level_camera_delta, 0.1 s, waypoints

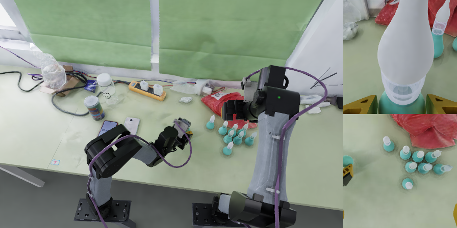R 248 547 382, 0 88 48, 100 2 -3, 93. L 74 793 458, 58 37 73, 78 0 -62, 38. Camera 871, 1 82 57, 100 -1 0

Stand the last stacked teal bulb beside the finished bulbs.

R500500500 L575513483497514503498
